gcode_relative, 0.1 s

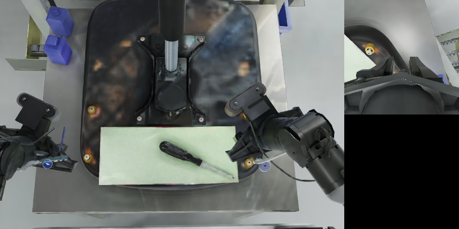R 230 -158 141, 27 18 -94, -53 85 1, 37. L 216 246 126, 31 -13 -94, 45 89 3, 23. Camera 27 3 919, 30 0 -95, -2 -100 0

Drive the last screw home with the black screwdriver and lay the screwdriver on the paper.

T1 G91 G1 X-1.6 Y15.4 Z0.0 A-0.2 B0.6 C2.9 S37.8
T2 G91 G1 X1.6 Y5.9 Z-0.1 A-0.1 B-0.4 C2.6 S23.9
